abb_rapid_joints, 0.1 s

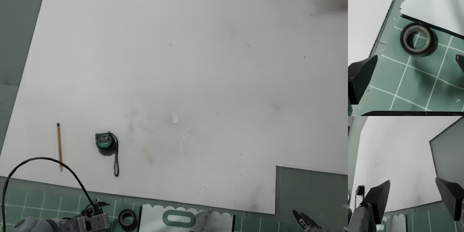R joints -119 51 19 78 86 15 -46, 104 -318 116, 79 38 -48, -16 -62 -76, 60. L joints 98 -34 -9 -99 7 2 34, 136 237 74, 9 -49 -87, -98 -17 0, 92. Camera 138 49 1199, 26 -2 -96, -9 -100 0
T_ROB_R: MoveAbsJ [-119.4,50.5,18.5,78.2,86.0,15.3,-45.8], vmax, fine, tool0;
T_ROB_R: g_MoveTo 59.9;
T_ROB_L: MoveAbsJ [97.5,-33.8,-9.3,-99.1,7.2,1.7,34.4], vmax, fine, tool0;
T_ROB_L: g_MoveTo 92.2;

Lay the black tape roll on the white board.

T_ROB_R: g_MoveTo 60.2;
T_ROB_L: MoveAbsJ [98.3,-33.6,-9.4,-99.3,7.4,1.6,34.1], vmax, fine, tool0;
T_ROB_L: g_MoveTo 92.6;
